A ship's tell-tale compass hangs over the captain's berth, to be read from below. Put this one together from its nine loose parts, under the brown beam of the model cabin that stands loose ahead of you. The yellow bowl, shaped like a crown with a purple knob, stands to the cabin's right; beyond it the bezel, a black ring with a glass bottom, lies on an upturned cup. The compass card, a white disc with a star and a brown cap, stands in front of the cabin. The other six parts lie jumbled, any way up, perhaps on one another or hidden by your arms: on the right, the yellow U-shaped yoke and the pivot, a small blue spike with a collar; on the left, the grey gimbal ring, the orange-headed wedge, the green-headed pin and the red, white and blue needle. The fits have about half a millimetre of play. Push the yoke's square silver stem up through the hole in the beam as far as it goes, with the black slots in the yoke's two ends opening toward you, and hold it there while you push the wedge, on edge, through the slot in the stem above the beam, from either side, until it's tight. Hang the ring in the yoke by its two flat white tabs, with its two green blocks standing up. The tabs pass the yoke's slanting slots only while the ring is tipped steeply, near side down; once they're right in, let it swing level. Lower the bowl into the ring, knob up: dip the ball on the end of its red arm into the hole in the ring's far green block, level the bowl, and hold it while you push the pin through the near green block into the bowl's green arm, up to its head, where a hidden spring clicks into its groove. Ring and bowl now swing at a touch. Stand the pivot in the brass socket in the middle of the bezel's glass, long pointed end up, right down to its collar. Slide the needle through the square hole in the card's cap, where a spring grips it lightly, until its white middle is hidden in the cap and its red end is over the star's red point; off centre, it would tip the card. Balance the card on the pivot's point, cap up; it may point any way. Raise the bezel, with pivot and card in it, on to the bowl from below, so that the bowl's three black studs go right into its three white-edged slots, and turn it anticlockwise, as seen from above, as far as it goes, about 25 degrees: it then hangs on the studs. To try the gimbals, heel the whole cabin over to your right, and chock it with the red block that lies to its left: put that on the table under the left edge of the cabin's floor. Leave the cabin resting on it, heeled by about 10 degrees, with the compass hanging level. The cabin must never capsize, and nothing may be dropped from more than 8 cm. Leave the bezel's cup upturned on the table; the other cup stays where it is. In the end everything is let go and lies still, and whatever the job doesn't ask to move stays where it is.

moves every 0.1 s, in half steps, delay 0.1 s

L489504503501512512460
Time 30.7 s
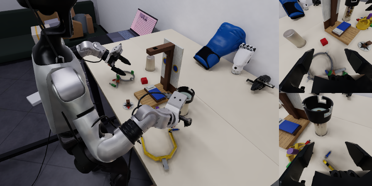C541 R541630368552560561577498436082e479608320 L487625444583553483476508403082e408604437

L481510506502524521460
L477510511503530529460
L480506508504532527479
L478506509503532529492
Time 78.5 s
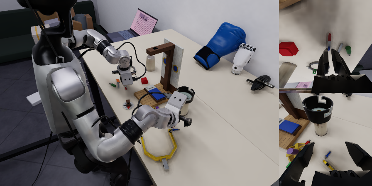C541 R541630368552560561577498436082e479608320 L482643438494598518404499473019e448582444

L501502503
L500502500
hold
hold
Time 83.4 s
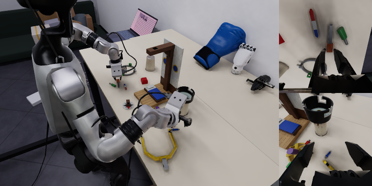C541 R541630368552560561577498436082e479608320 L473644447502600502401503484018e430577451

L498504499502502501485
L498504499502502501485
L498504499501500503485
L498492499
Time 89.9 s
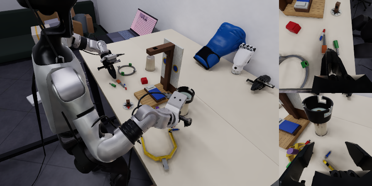C541 R541630368552560561577498436082e479608320 L470639444541569440419497442000e415585450

L505490503
L505490503
L504490505
L505492503
L504494502
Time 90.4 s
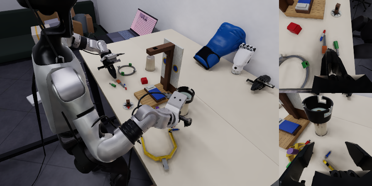C541 R541630368552560561577498436082e479608320 L470639444541568440419498442000e415585450

L502496501
hold
hold
hold
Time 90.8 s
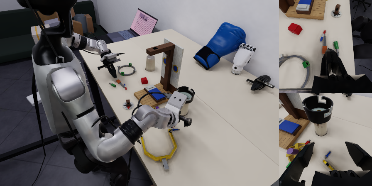C541 R541630368552560561577498436082e479608320 L470638444542568440419498442000e415584450

hold
R500490500500500500460
R500480500500500500460
R500480500500500500460
R500488500501500498478
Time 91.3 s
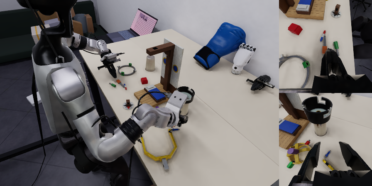C541 R542628368553560560576497436037e479608320 L470638444542568440419498442000e415584450

R500494500500500500490
R502496501
hold
hold
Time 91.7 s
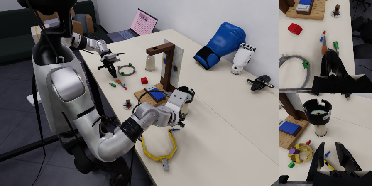C541 R542628368553560560576498435028e480607320 L470638444542568440419498442000e415584450

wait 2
R502496501501500498500e500500500
R509488500503502495500e500502504
R519474498504506488500e502504510
R530458498506510483500e504508518
R539444493507514477500e506510523
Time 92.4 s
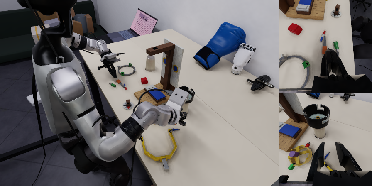C541 R544625368556557560575496434028e480608321 L470638444542568440419498442000e415584450

R546434485509518473500e508510529
R550424476510524471500e510510534
R552418468513528471500e511510539
R549414457514534469500e511510544
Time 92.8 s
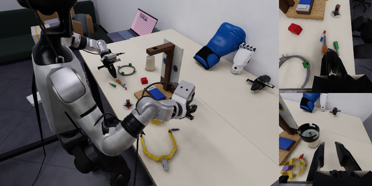C541 R552613366570543557566490426028e482609326 L470638444542568440419498442000e415584450

R544416444515538472500e509510549
R539420432518544473500e510506555
R532428420518548478500e511504557
R520444412520550483500e509500561
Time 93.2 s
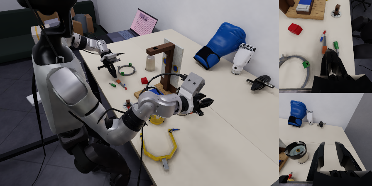C541 R561596355590521539542491410028e484611337 L470638444542568440419498442000e415584450

R511458404521552490500e507496564
R500480403521554498500e507494566
R489502407522554505500e502490566
R476526416523552512500e499488569
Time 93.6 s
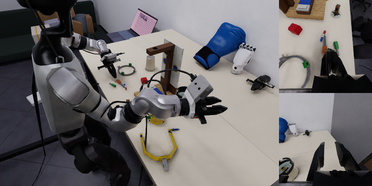C541 R562590338599514510509505401028e486610349 L470638444542568440419498442000e415584450

R465544428524548519500e494484569
R455560439523546525500e493480566
R447572455520542531500e490478564
R438582473519536537500e486476562
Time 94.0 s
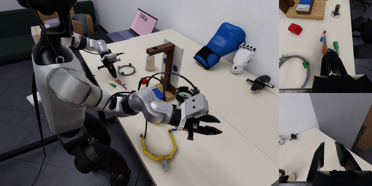C541 R555601325594528483477521405028e485606361 L470638444542568440419498442000e415584450

R430586487518530540500e483474559
R425586502516526544500e479474554
R419582513513520545500e476474551
R416574520510516546500e474474547
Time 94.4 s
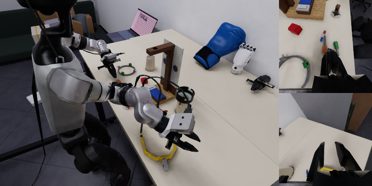C541 R542616323581552473456524413028e482602370 L470638444542568440419498442000e415584450

R415566526507512544500e474474543
R416556529505508543500e472476537
R420544529502504539500e472478533
R426532525501502537500e475480528
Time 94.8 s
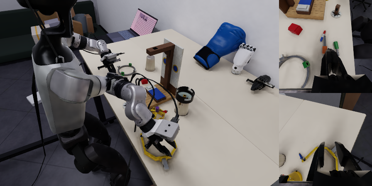C541 R526629327560574471443515419028e477598377 L470638444542568440419498442000e415584450

R435524525499498533500e477482524
R446516522497496528500e479484519
R457510518498496521500e481488515
R471502512497496514500e486492511
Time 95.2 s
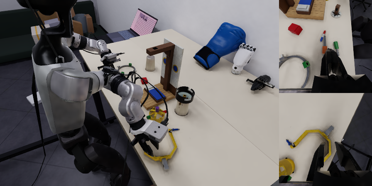C541 R512636331541586471439502421028e474595381 L470638444542568440419498442000e415584450

R488496510498496508500e490494506
R503492508e494496504
R510490507499494497500
R514490507498494495500
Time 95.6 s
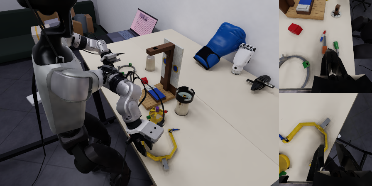C541 R508637332536588470438499421028e473594382 L470638444542568440419498442000e415584450

R514490507498494495500
R514490507498494495500
R511492505497494496500
R507494504
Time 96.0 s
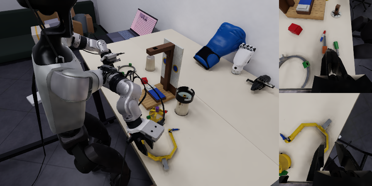C541 R510636332538588471440500420028e472594382 L470638444542568440419498442000e415584450

R504498502
hold
hold
hold
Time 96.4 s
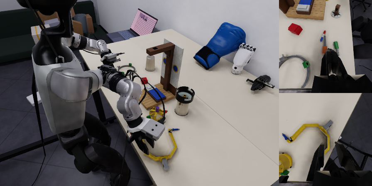C541 R510635333539587471441499419028e472595382 L470638444542568440419498442000e415584450

R505520498503500499500
R513538497
R516546499
R516544499
R513532497
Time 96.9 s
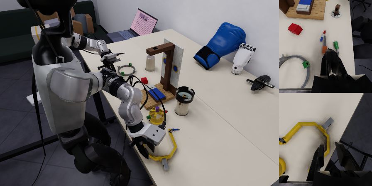C541 R511642331538588471441499419028e472597381 L470638444542568440419498442000e415584450

R512522499
R507512499
R503506499
R501502498501502498473
